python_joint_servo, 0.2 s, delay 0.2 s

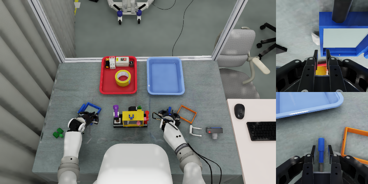R joints -37 -7 45 -48 38 37 18, 557 -227 36, 71 -19 -68, -26 -97 0, 30. L joints -27 14 -5 -54 102 30 34, 529 250 46, 63 -30 -72, 43 90 0, 18. Camera -14 -23 1292, 49 0 -87, 1 -100 0
right.servo_j([-0.654, -0.130, 0.786, -0.833, 0.669, 0.642, 0.322])
right.gripper.move(0.030)
left.servo_j([-0.479, 0.242, -0.090, -0.945, 1.776, 0.517, 0.591])
left.gripper.move(0.018)

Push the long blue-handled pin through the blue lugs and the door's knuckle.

right.servo_j([-0.769, -0.016, 0.755, -0.461, 0.632, 0.461, 0.189])
